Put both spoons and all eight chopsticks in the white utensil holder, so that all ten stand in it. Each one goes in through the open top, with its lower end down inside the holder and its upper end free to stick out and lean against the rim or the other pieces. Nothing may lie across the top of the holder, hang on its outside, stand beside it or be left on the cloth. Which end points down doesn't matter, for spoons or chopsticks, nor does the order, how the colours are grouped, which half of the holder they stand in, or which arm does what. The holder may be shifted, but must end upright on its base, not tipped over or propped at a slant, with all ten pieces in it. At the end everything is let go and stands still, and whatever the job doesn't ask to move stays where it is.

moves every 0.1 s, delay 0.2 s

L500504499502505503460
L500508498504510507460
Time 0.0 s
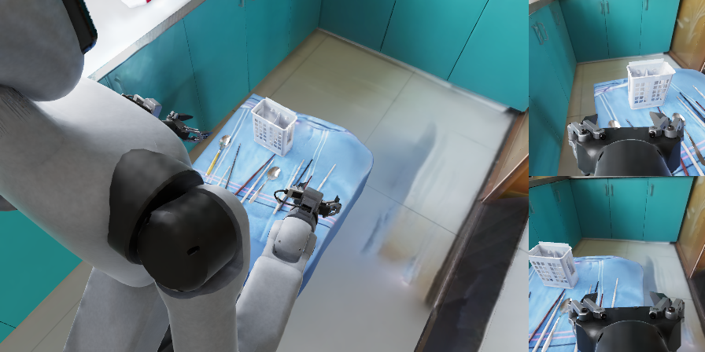C558 R541732388534556576591501459090e483680247 L454732446552560560574503433090e349679336

L500511497505513509460
L501510497506515510471
L500510497506515510483e478486536
L500510497506515510493
L501510496506515510500
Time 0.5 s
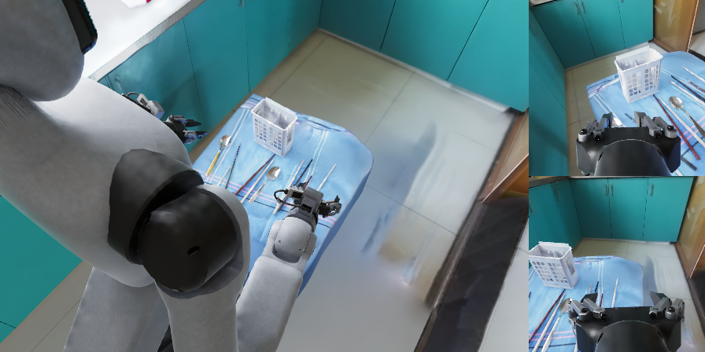C558 R541732388534556576591501459090e483680247 L454735444555563554558518420036e341675347

L501510497506515510500
L500510497506515510500
L500510498506515510500
L500510497506515510500
L500509498506515510500
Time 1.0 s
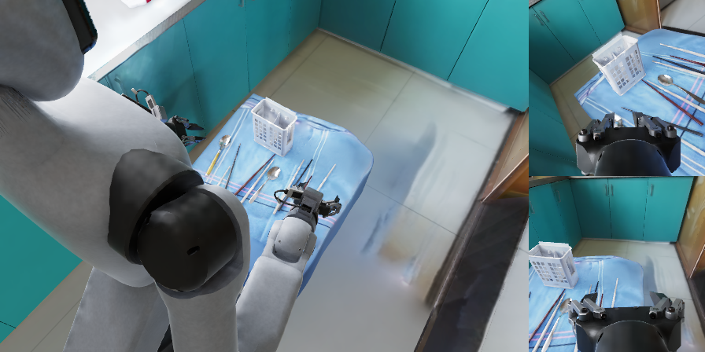C558 R541732388534556576591501459090e483680247 L454740443557568546530535411032e333668364

L500510497506515510500
L501509498506515510500
L501510497506515510500
L500509498506514510500
L500510497506514510500
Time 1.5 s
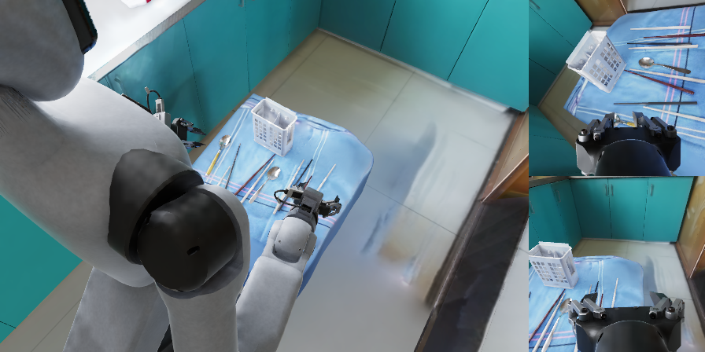C558 R541732388534556576591501459090e483680247 L454745441556574538497547412032e332663378

L500509498506515510500
L500509498506515510500
L500508499506515510500
L501509498505515510500
L500508499506515510500
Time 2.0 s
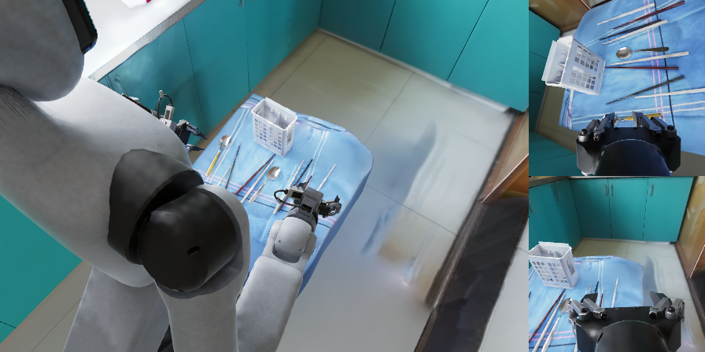C558 R541732388534556576591501459090e483680247 L454749439551580532465553423032e334659389

L500508499506515510500
L500509498506515510500
L501509499506514510500
L500509498506514510500
L502508498506515509500
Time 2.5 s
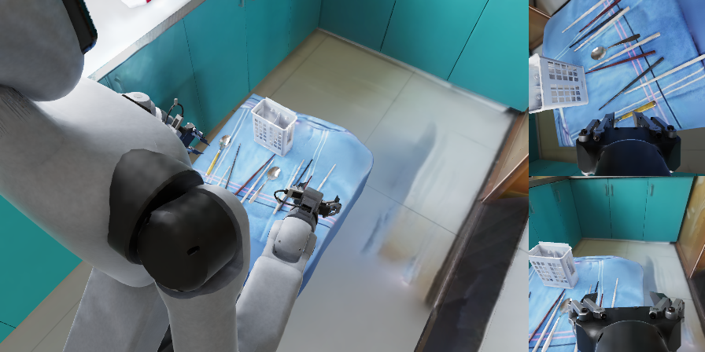C558 R541732388534556576591501459090e483680247 L454754438543586528437551442032e338657397

L501508498506515509500
L501508498506515510500
L501509498505514510500
L502508498505514510500
L501508499506515510500
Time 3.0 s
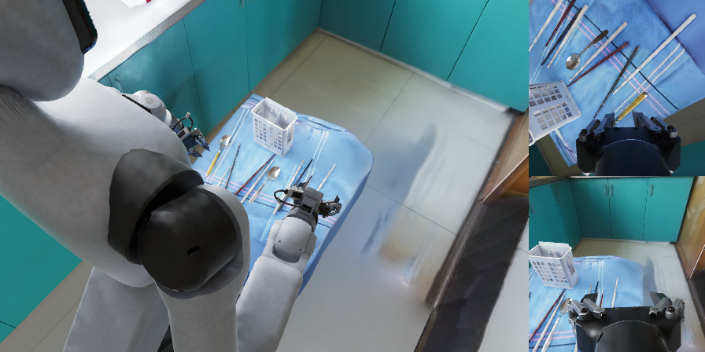C558 R541732388534556576591501459090e483680247 L454758437535590527416543467032e343658403

L502508498506515509500
L500509498506515510500
L500509498506515510500
L501508498505514510500
L501508498505514510500
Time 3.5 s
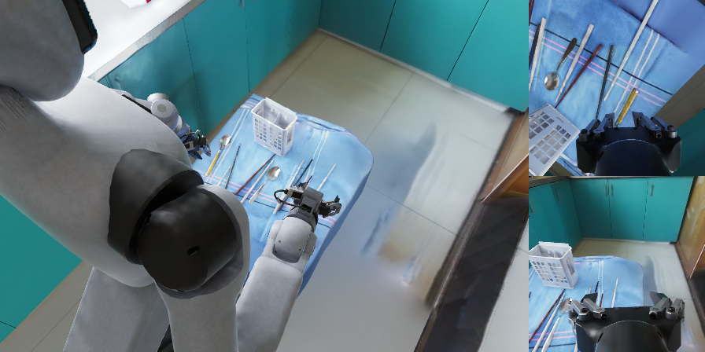C558 R541732388534556576591501459090e483680247 L454762436526592529404528496032e350660408

L502508499506515509500
L501505499504509505500
L500505499503508506500
L499506500504511508500
L502505499503509506500
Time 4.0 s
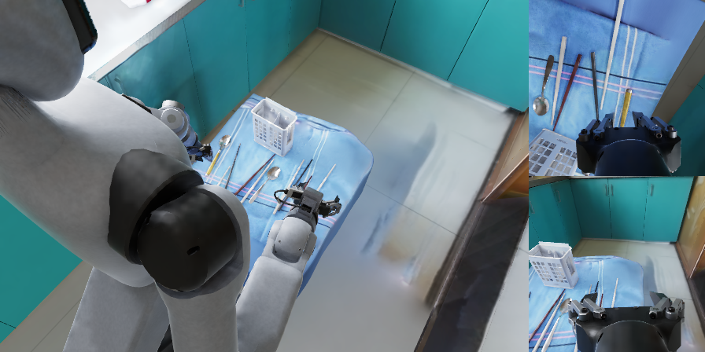C558 R541732388534556576591501459090e483680247 L454766435518593532403513519032e356662411

L500506499503507505500
L500506500503507505500
L500505498502505503500
L501502500
hold
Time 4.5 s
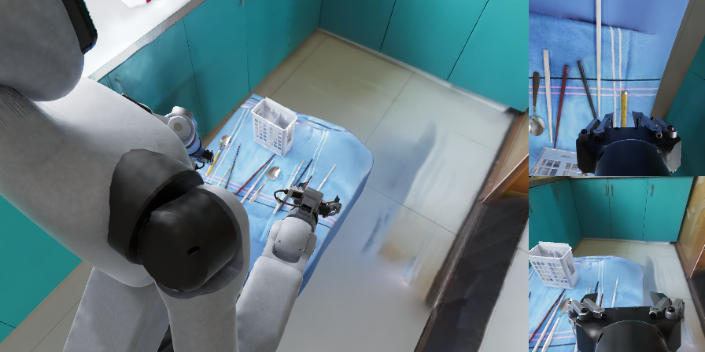C558 R541732388534556576591501459090e483680247 L454768435514593535406501534032e361663412

hold
hold
L500503501
L499506501
L498506501
L498507500
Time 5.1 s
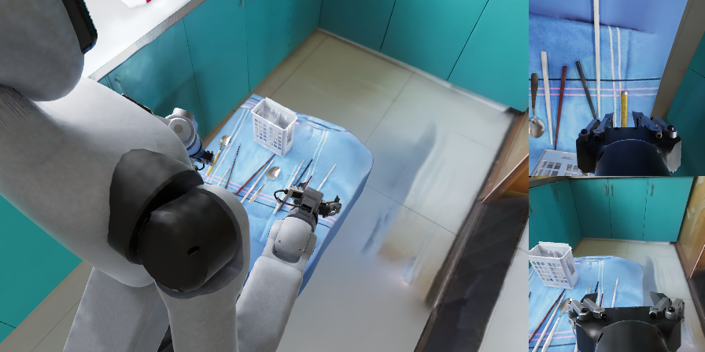C558 R541732388534556576591501459090e483680247 L454769435514593535406501535032e361663412

L498508500500501500500
L498507499
L497507499
L498507499
L498507499
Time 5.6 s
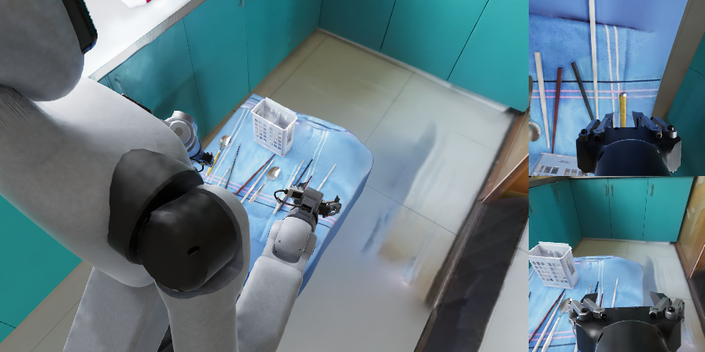C558 R541732388534556576591501459090e483680247 L454772435514592535407501536032e361664412

L499507500
L499508500500501501500
L499507499
L499507499
L499507500
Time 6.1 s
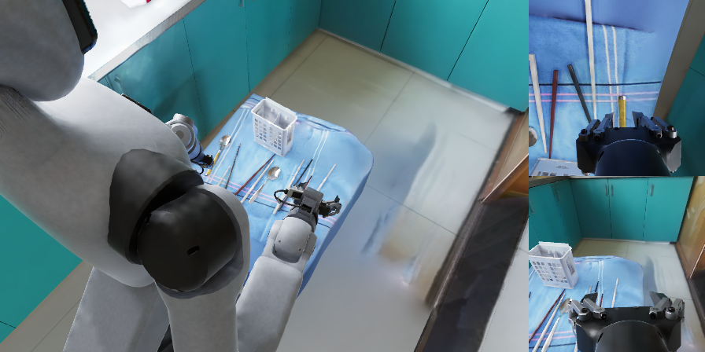C558 R541732388534556576591501459090e483680247 L453775436514592535407500536032e362665411

L498507499
L499507499
L500508499
L499506499
L499506499
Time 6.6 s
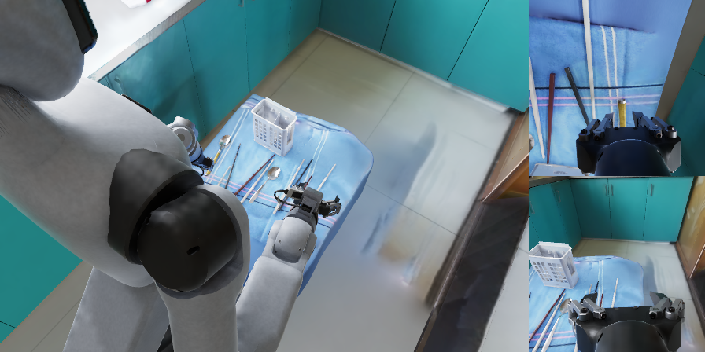C558 R541732388534556576591501459090e483680247 L453778436514592535407500537032e363666411

L500507499
L499506499
L499505499
L499505500
L500506499
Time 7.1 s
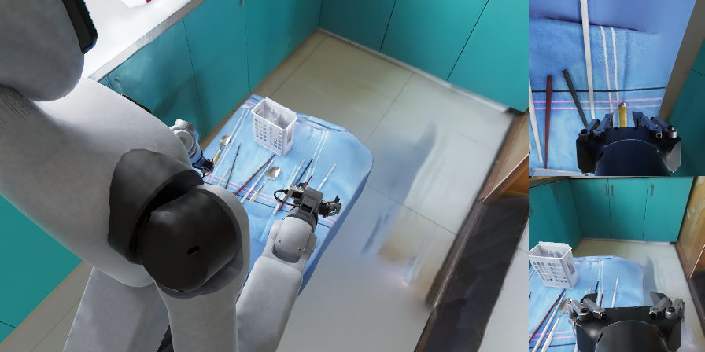C558 R541732388534556576591501459090e483680247 L453781435514593535407500537032e364667410

L499506499
L499506499
L499506499
L499506499
L499506499
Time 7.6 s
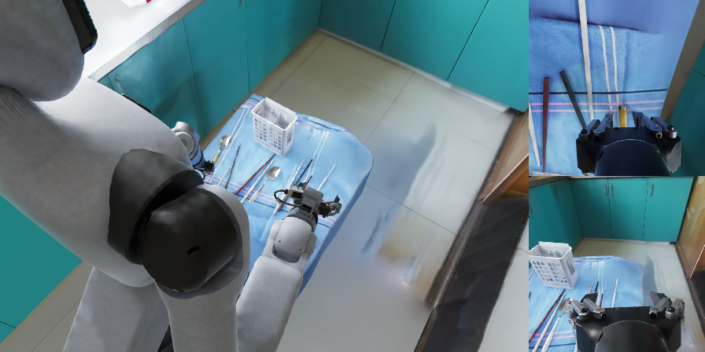C558 R541732388534556576591501459090e483680247 L453783436514592535407500537032e365668410

L500500500
L500500500500500500500
hold
hold
hold
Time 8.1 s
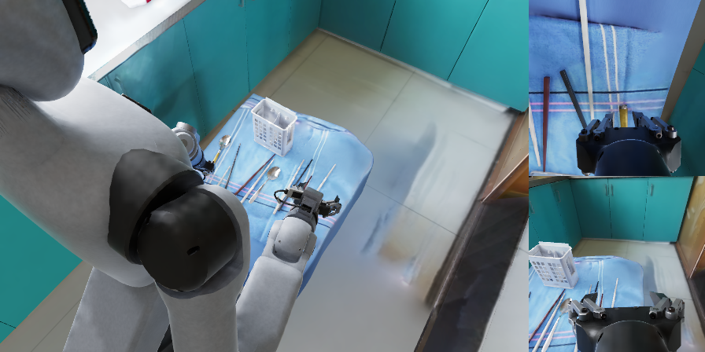C558 R541732388534556576591501459090e483680247 L454783436514592536407500537032e365668410

L500501500
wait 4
R493504503498495497460 L500500500500500500468
R487508505496490493460 L500500500500500500468
R483510506495486491460 L500500500500500500480
R482511506495484490464 L500500500500500500488
R483510506495484490475 L500491501499499499488
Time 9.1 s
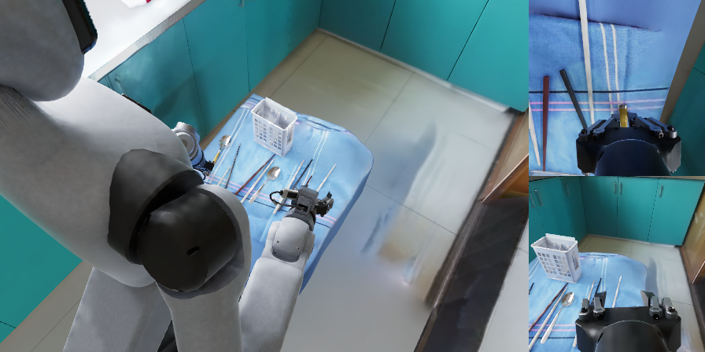C558 R539733389532556576593495465061e486680246 L454783436514592536407500537014e365668410

R483511505495484490487 L501481503499499499488
R484510506495484489500e534491500 L503470508496496496490
R484510505494485489500 L506465510493494493490
R484509505494485490500 L507462516492491491490
R483510505495485490500 L508462516491490489490
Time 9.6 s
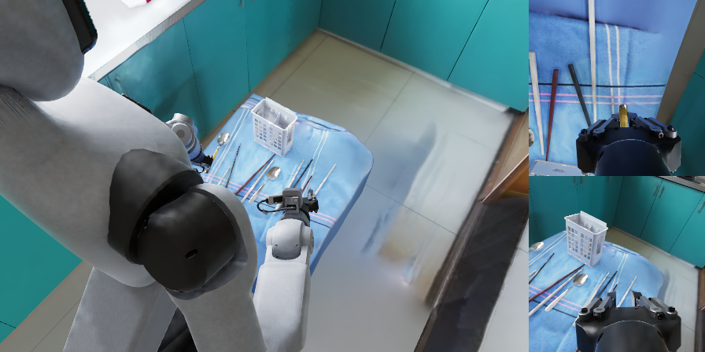C558 R530738391520559579596473496025e503675245 L454776437516594532406505533014e361665411

R485510505495484489500 L509463517490490488490
R484510505494484490500 L508464518490490489490
R487508506494485489500 L509464518490490490490
R486508505494485489500 L510463518489491489490
R486509505494485490500 L510464519489491489490
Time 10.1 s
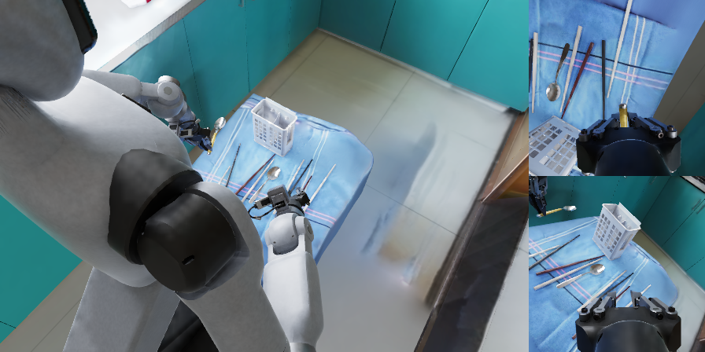C558 R523743393511563577588458522025e515673248 L457761442528594519404525514014e353657413

R487509505494485489500 L509465521490490490490
R488508505495485489500 L510466520489490490490
R487508505495485489500 L511466519489490490490
R488508505494485489500 L511467520489490491490
R488508506494485490500 L511468519488490491490
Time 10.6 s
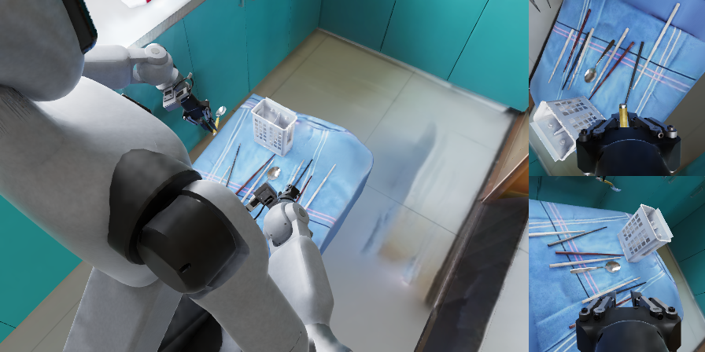C558 R516747396503569572566445550025e527671256 L463742450545589503411545488014e349651414

R490507506494485489500e509503519 L511468520488490491490
R490508505494485489500e507505519 L511468520489490491490
R488507507494486490500 L513468519488490491490
R489507507494485489500 L514469517488490491490
R489506507495485489500 L516469517488490491490
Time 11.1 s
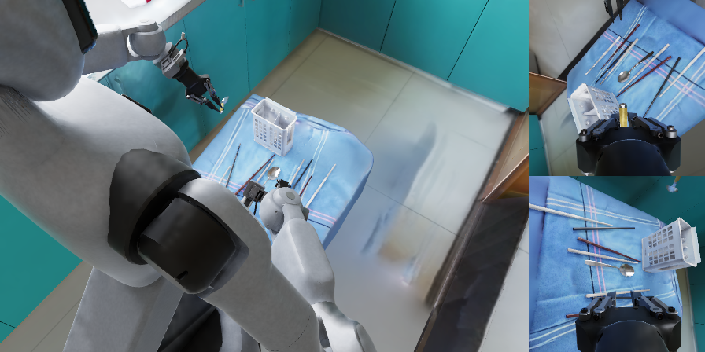C558 R511751398499577564538441571025e533672266 L469726457560580493424553462014e349650416

R489506506494485490500 L516470516487491491490
R488507506494485490500e503505523 L516471516487490491490
R490505508494485489500e501506523 L515473516487490492490
R489507506494485489500 L515475513487490492490
R491505507494485489500 L515475513487490492490
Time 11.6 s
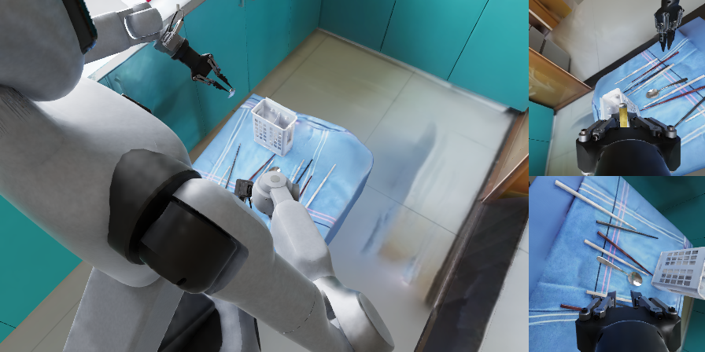C558 R506754401499584555506445583025e537673278 L477712464573567487442552437014e353651417

R491507505494486490500 L514478511486490493490
R491506506494485490500 L515479511486490493490
R492507505493485489500 L515480510486490492490
R493505506494485489500 L514481509487490492490
R492505506494485489500 L512485509486489493490
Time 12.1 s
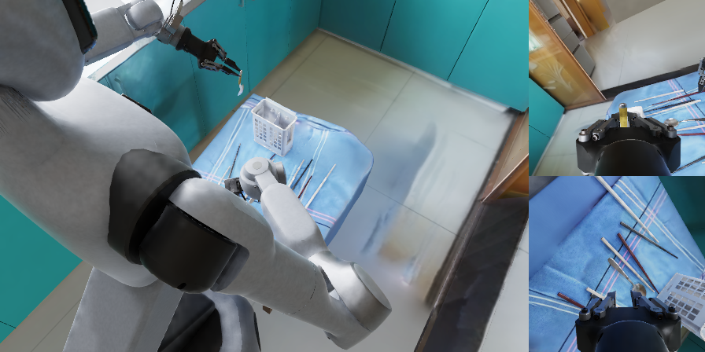C558 R501757404502589545473457586025e539674291 L485700470584552486462539416014e357655417

R493506505493485489500 L512485507486489493490
R492506506493485489500 L512486507486489493490
R494506505494486489500 L512487505486490493490
R497503503497492494500 L507492502492494496490
R497503502496491494500 L506493502493494496490
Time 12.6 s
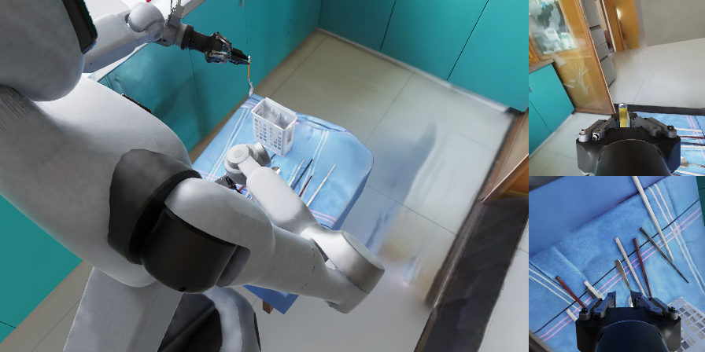C558 R498760406509593536444475579025e539673305 L491693474592538492484519403014e359659414

R498505502495489492500 L508490503491492495490
R496503504496491494500 L507493501492494496490
R498503502496492494500 L506494500493494496490
R498503503496491493500e500493522 L505493503492493495490
R496504503496490493500e500492524 L506493500491493495490
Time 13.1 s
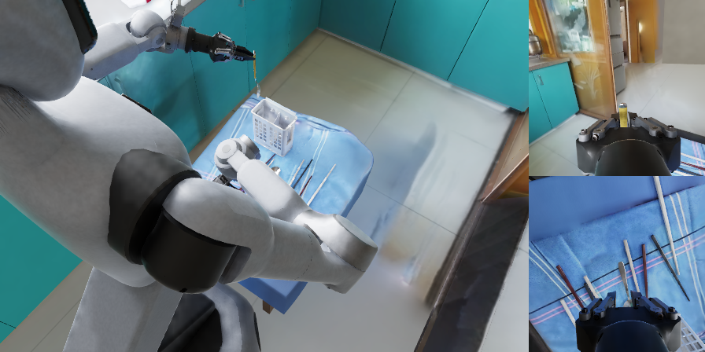C558 R496761407514594531429488570025e537673314 L494690476595531499497505400014e359663411

R497504503496491493500 L506494502491493496490
R497505502496491493500 L507493501492494496490
R497504502497494496500 L504495501496496497490
L502496499
Re502496505 L501497499
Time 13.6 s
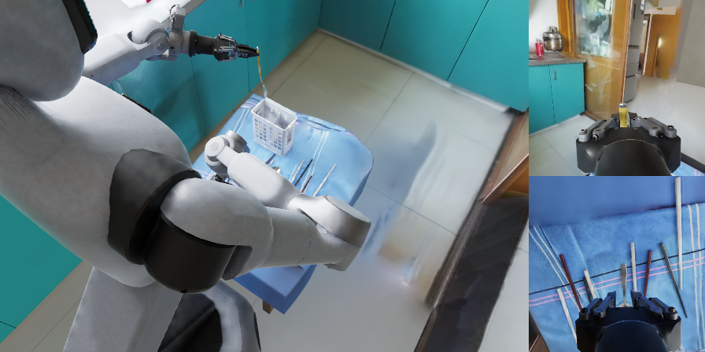C558 R494763409520594528419500558025e536671323 L497688477597525507510490401014e360667407

Re502496504 L501497500
L500497500
L500497500
L500498500
hold
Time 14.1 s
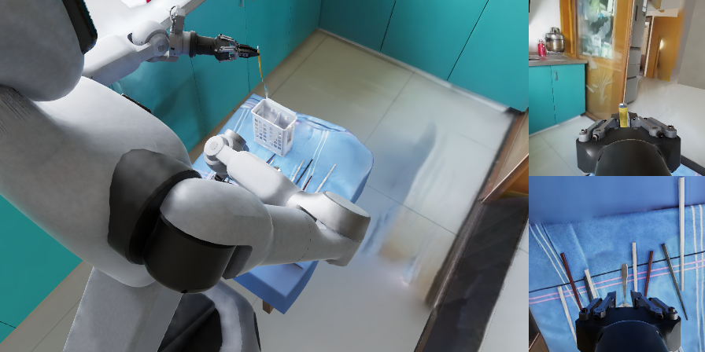C558 R494764409521594527418502557025e536670324 L497688477597524508510489401014e360668406

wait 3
R499504499 L501507499
R498508498 L501515499
R498510498 L501528499
R497511497 L501535499
R498511497 L501539498
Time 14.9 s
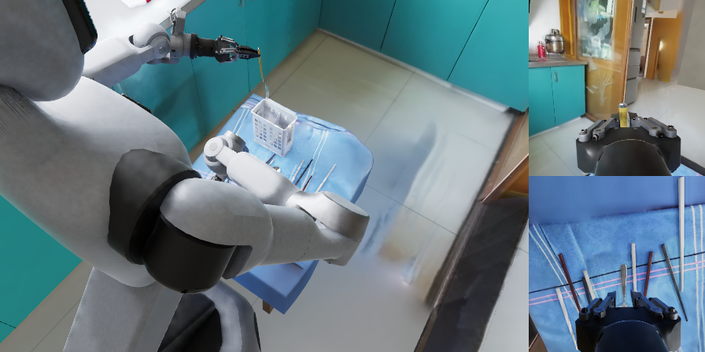C558 R493765409521594527418501557025e536670325 L498690477597523508510490401014e361669406

R498511497e500498505 L501539499
R498511497e500497506 L501539499
R500509499 L501537499
R500510499 L501534499
R500510499 L501532500
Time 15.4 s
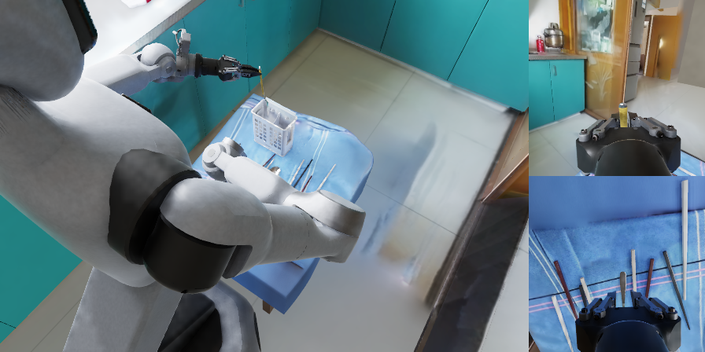C558 R492770408521594527418501557025e535671326 L499708476597523507510490401014e366673404

R499511498 L501531500
R499510498 L501529500
R499510498 L501527500
R500510498 L500525500
R500510498 L500523499
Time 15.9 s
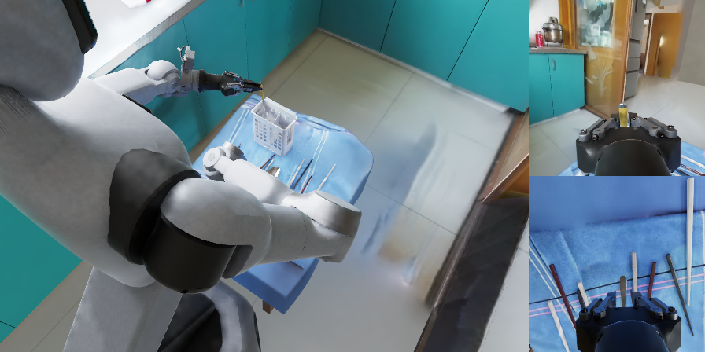C558 R492775408521594527418501557025e533672326 L499722475597523507510490401014e372676403

R500510499 L500522499
R500507499 L501514500
R500506499 L501512500
R500507499 L501511500
R499506498 L500511499
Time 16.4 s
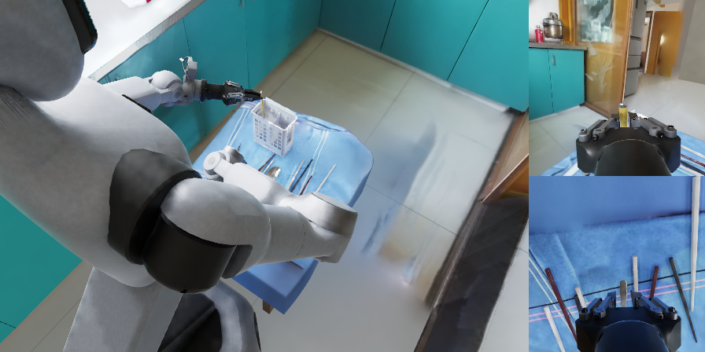C558 R492779408521594527418501557025e532673327 L499731475597524508510489401014e377678402

R500506498 L500510500
R500506499 L500509500
R500506499 L501509499
R500504498 L501506499
R499505499 L501506500
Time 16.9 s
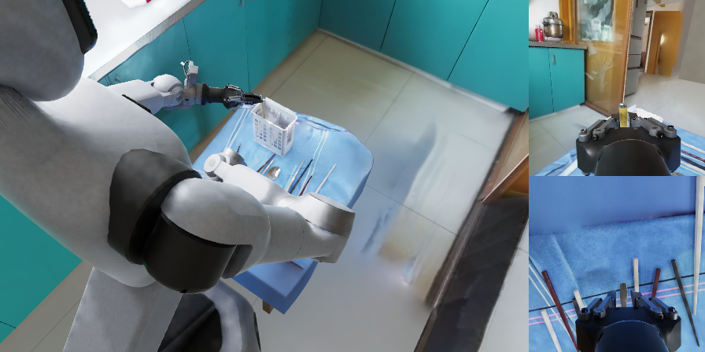C558 R492781408521594527418501558025e531673327 L500735475597524508510490401014e380678403

R499507499 L501507500
R500506498 L500507499
R500503498 L500504499
L500502500
hold
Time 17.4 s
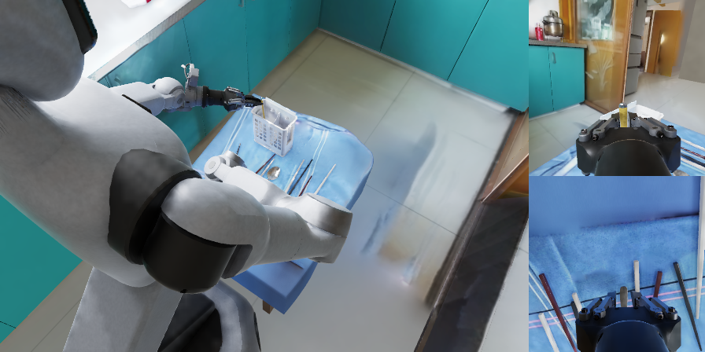C558 R492783408521594527418502558025e530674327 L500737475597524508510489401014e381679403

hold
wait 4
R500503500
R500505500
R500500500
R500500500
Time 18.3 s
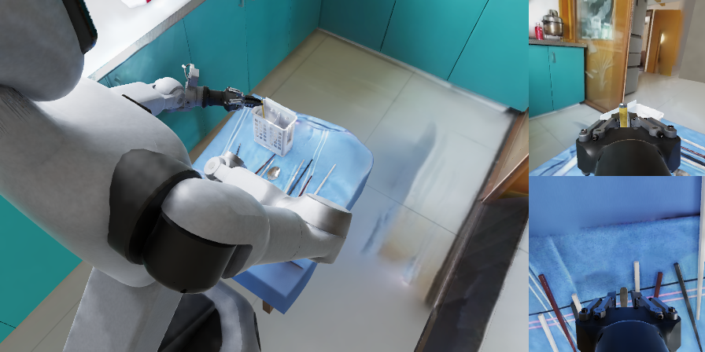C558 R492784408521594527418502557025e530674327 L500738475597524508510489401014e382679403

hold
hold
hold
R500501499
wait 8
R500501499500500500474 L500500500500500500540
R500501499500500500474 L500500500500500500540
R500500499500500500484 L497492499501501501540
R500500500500500500488 L493484499502503501524
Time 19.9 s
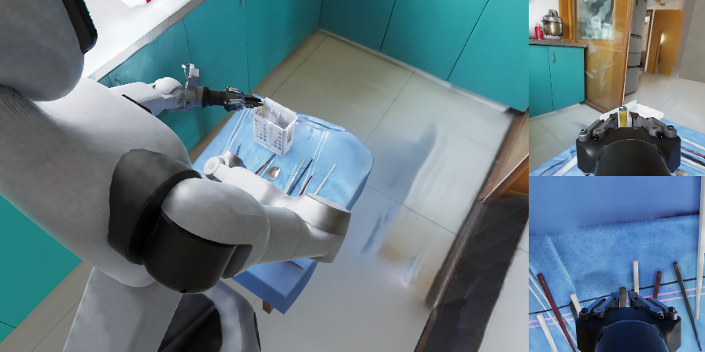C558 R492784409521594527418502557014e530674327 L500738475597524508510489401029e381678403

R502491500500501501488 L486480495504505502511
R504482500501501502488 L481482490506506503500
R512471503502504506490 L480489481510510504500
R516465505503508509490 L482496474512513505500
R520463508505510512490 L485501472513514506500
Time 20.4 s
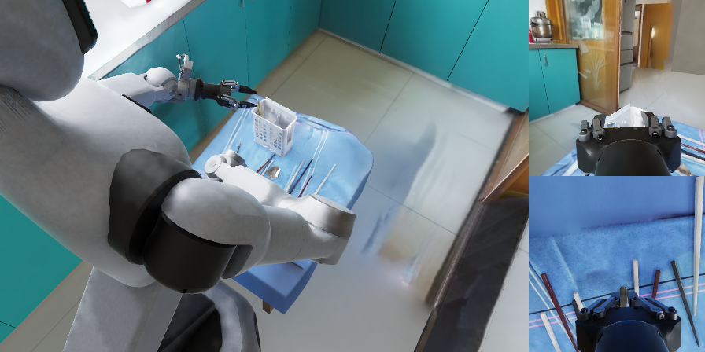C558 R492780407518594527419499559013e532673325 L494731472596527501502497400062e373676404

R517464508506511514490 L486504472513514506500
R520464508506512514490 L488504472513513505500
R518464510506512515490 L489506472513513505500
R519464510506511515490 L490507471513514506500
R520465510505511515490 L491507473513514506500
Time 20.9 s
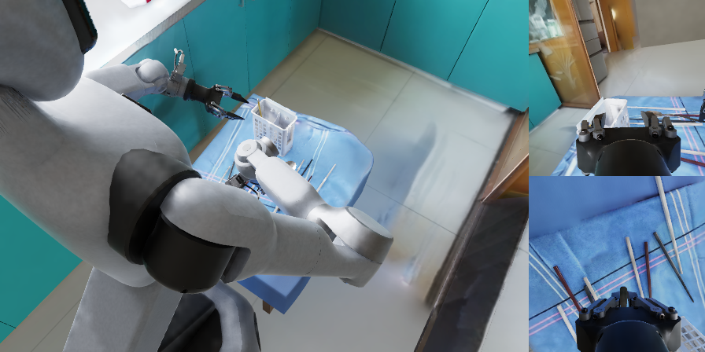C558 R499766409503595531432480571013e544667314 L487731460592537488480518404062e364671405

R519466510505511515490 L492507474513513505500
R519466511505511515490 L493507474513513505500
R519466511504511515490 L494508474513513505500
R518466512504511515490 L495508475513513505500
R518466514504511515490 L496508476513513505500
